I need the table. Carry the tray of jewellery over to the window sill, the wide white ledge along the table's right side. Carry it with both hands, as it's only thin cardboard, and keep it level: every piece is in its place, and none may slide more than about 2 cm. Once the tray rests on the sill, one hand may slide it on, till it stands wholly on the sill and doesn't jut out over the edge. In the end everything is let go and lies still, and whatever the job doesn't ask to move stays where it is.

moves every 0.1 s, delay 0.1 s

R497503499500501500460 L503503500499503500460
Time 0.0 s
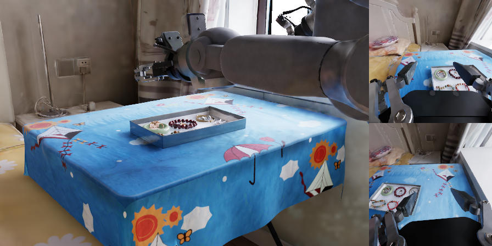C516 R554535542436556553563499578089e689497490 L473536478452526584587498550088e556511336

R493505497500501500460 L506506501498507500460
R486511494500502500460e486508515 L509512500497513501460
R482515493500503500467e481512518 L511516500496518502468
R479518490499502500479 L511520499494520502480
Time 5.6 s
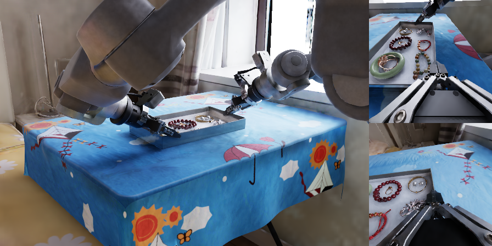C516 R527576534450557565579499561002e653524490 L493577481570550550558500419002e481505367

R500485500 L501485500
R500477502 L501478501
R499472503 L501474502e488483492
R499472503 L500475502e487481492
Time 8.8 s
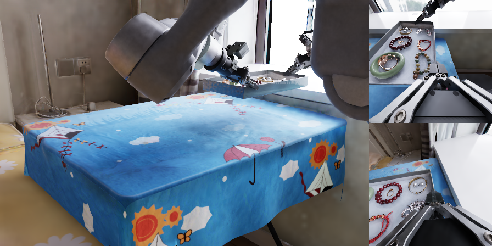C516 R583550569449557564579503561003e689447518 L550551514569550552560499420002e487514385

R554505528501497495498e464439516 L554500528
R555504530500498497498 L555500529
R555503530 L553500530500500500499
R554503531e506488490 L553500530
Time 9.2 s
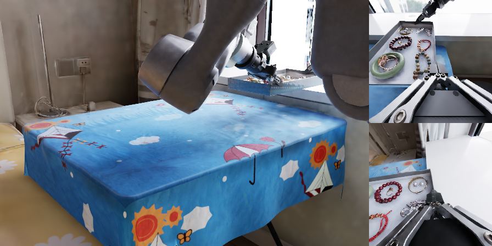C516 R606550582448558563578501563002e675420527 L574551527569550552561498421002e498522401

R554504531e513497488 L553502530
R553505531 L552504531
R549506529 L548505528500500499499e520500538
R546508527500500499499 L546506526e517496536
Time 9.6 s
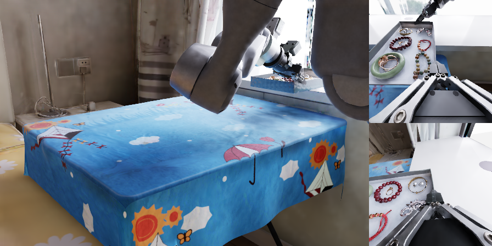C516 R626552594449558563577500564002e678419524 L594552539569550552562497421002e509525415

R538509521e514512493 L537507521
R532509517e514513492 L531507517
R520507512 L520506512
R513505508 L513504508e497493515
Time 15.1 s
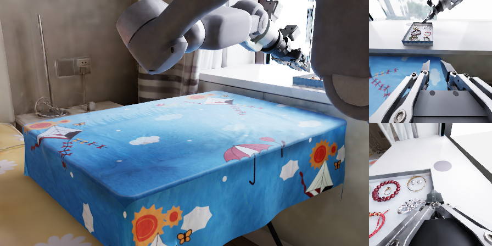C516 R665557622449559562577500564002e687438521 L586540530570549552561498421028e482508416

hold
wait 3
R499500500501500500527
R500500500501500500527
R500501498500500500522
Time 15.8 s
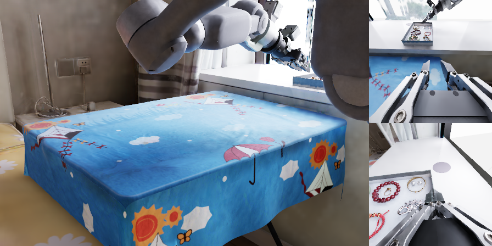C516 R665556622449558563577499564020e687438521 L586540530570549552561498421028e482508416

R500502498499500500508
R500502498
R501500499
hold
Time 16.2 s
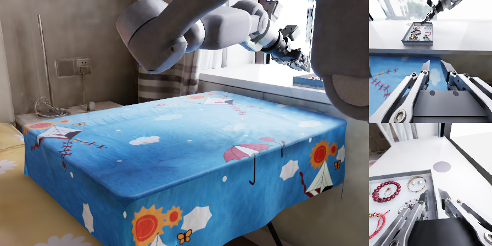C516 R665556622449558563577499564028e687438521 L586540530570549552561498421028e482508416

hold
R501493499
R502485498
R505472494
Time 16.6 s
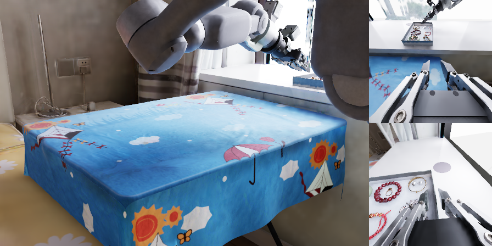C516 R665553622449558563577500563028e686434521 L586540530570549552561498421028e482508416

R508464490
R512465486
R513469484
R510480486
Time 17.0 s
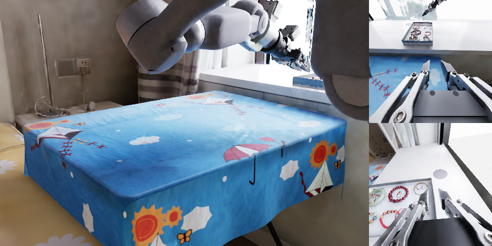C516 R669539617448558563577500564028e683422521 L586540530570549552561498421028e482508416

R507487490
R503495495
R501499498
hold
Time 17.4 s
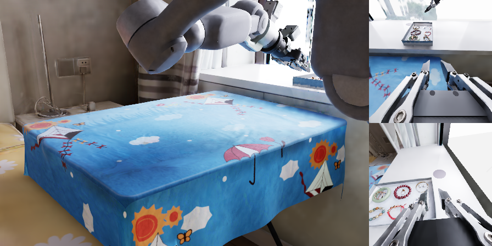C516 R671536615449559563577499564028e681417520 L586540530570549552561498421028e482508416

hold
hold
hold
hold
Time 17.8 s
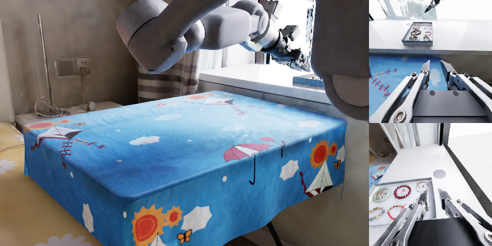C516 R671536615449559563577499564028e681417520 L586540530570549552561498421028e482508416

hold
hold
hold
hold
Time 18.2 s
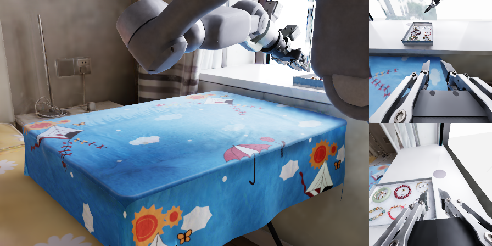C516 R671536615449559563577499564028e681417520 L586540530570549552561498421028e482508416

hold
hold
hold
hold
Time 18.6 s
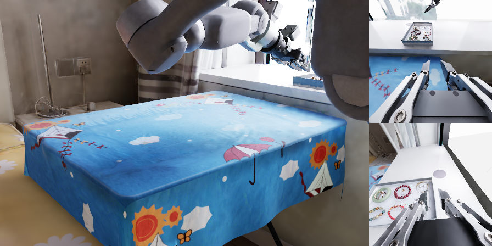C516 R671536615449559563577499564028e681417520 L586540530570549552561498421028e482508416

done
